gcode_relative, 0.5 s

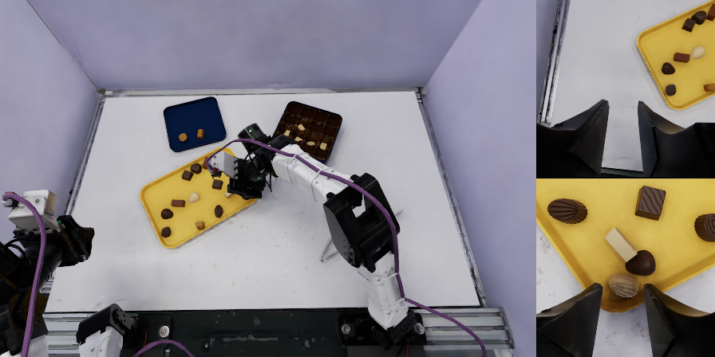R 367 29 36, -1 58 -82, 100 2 0, 45. L 197 358 211, 84 8 -54, 9 -100 0, 30. Camera 25 -43 803, 44 1 -90, -1 -100 -1

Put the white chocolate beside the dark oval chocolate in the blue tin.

T1 G91 G1 X0.0 Y-0.1 Z0.1 A0.0 B0.0 C0.0 S45.9
T2 G91 G1 X0.0 Y0.0 Z0.0 A0.0 B0.0 C0.0 S30.7
